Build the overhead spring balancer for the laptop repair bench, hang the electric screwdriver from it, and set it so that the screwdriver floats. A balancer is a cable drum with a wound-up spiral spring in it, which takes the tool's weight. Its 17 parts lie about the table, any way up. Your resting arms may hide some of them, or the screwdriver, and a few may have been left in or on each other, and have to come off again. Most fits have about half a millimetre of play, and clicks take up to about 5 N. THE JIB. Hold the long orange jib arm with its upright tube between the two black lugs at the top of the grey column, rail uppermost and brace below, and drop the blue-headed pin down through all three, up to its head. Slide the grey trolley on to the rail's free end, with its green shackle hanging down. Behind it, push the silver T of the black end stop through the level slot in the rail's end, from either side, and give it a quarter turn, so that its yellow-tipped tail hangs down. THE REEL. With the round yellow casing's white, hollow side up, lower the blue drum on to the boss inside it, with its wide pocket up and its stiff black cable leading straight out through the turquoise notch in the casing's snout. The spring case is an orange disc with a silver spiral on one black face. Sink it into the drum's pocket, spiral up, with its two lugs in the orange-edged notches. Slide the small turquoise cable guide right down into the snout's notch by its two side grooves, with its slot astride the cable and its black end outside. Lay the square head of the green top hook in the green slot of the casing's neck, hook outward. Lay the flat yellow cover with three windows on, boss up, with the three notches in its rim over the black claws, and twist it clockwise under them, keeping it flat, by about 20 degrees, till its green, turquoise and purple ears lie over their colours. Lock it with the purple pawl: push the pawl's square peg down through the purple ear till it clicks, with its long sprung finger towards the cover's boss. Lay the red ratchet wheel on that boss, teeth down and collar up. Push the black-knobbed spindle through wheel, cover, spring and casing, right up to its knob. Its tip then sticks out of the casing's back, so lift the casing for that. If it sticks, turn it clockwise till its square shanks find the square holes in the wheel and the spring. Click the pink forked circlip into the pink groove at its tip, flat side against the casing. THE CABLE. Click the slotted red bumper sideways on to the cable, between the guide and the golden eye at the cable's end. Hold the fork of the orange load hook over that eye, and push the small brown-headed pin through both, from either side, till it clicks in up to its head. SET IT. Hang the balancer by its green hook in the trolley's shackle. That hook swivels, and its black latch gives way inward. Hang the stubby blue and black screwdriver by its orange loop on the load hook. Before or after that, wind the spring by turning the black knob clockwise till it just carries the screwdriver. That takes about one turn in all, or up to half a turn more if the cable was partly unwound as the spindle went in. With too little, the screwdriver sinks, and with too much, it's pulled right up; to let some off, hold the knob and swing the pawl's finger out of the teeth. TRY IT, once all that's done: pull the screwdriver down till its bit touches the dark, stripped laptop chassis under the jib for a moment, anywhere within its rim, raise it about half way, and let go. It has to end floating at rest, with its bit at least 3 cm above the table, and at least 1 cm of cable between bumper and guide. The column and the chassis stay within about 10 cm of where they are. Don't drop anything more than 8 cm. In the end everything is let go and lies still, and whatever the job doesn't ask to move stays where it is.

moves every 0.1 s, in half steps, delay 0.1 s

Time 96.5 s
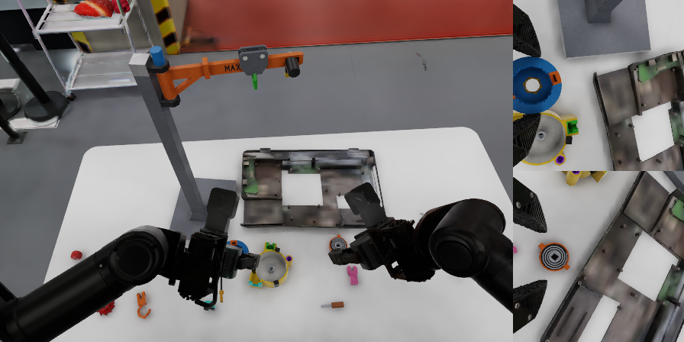C555 R541700334477588541587499549060e606625252 L479692328513590543596500472068e401626261

L544492498502510498490
L548496496502512500490
L554494495502514500490
L542494500502510500490
L534494502502508500490
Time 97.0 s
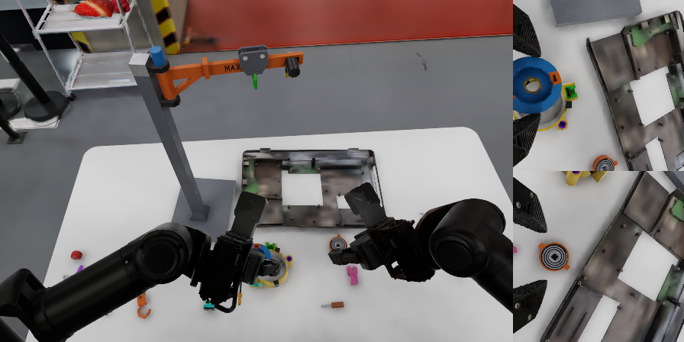C555 R541700334477588541587499549060e606625252 L491692325517589542592500462068e407628265

L524500501502506498490
L518504503502504498490
L514506503
L514508499500504500490
L514508499
